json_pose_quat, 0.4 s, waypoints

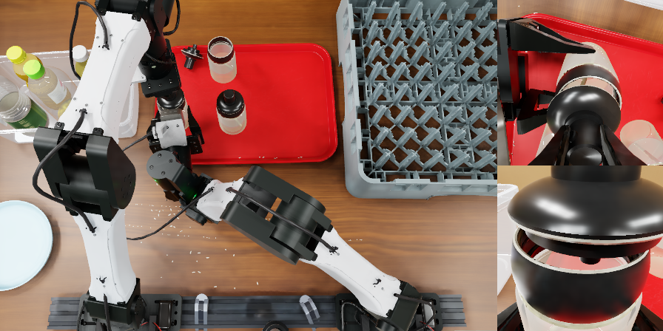R 410 178 57, 98 13 -14, 13 -99 2, 62. L 417 176 152, -1 0 -100, 97 26 -2, 21. Camera 18 5 889, 31 1 -95, -1 -100 -2
{"right": {"position": [0.410, 0.178, 0.057], "rotation": [0.037, -0.752, -0.057, -0.656], "gripper": 0.062}, "left": {"position": [0.417, 0.176, 0.152], "rotation": [0.005, -0.608, -0.794, 0.006], "gripper": 0.021}}

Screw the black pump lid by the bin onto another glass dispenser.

{"right": {"rotation": [0.037, -0.752, -0.058, -0.656], "gripper": 0.021}, "left": {"position": [0.419, 0.180, 0.151], "gripper": 0.018}}
